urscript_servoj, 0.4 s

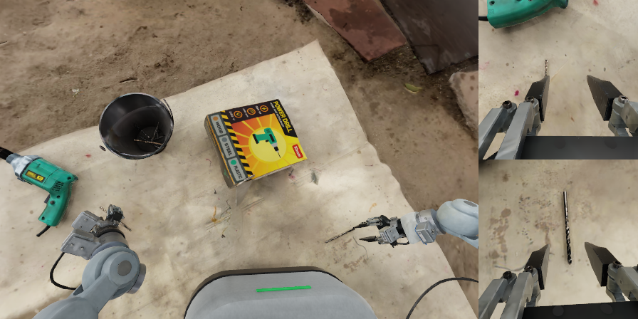R joints -50 22 -37 79 -5 27 -47, 155 -353 76, -25 44 -86, 92 39 -7, 45. L joints 88 -19 1 -104 -112 -26 -47, 259 533 136, 35 45 -82, 83 -56 4, 45. Camera 298 201 852, 18 -12 -98, -2 -99 12
servoj([-0.8641, 0.3770, -0.6399, 1.3812, -0.0909, 0.4796, -0.8147]) # right
rq_move(143) # right
servoj([1.5322, -0.3274, 0.0244, -1.8073, -1.9515, -0.4502, -0.8128]) # left
rq_move(142) # left

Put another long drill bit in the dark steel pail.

rq_move(139) # right
servoj([1.5689, -0.4330, 0.0629, -1.7349, -1.8108, -0.4996, -0.8004]) # left
rq_move(139) # left
